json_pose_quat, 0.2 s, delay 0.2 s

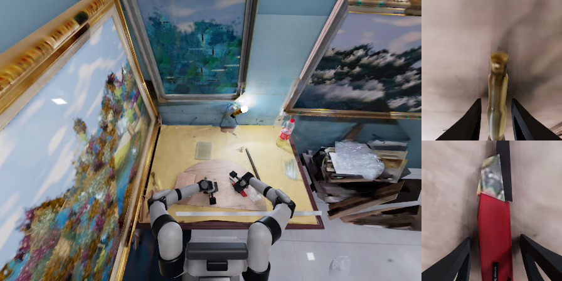R 452 -195 18, 15 13 -98, 64 -77 -1, 49. L 437 20 21, 25 12 -96, -20 98 7, 29. Camera -57 30 1223, 62 -2 -79, -1 -100 2
{"right": {"position": [0.452, -0.195, 0.018], "rotation": [0.038, -0.936, -0.338, -0.092], "gripper": 0.049}, "left": {"position": [0.437, 0.020, 0.021], "rotation": [0.129, -0.093, 0.986, 0.050], "gripper": 0.029}}

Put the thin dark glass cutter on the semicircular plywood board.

{"right": {"position": [0.444, -0.199, 0.075], "rotation": [0.039, -0.936, -0.338, -0.095], "gripper": 0.050}, "left": {"position": [0.441, 0.049, 0.073], "rotation": [0.134, -0.114, 0.982, 0.067], "gripper": 0.030}}
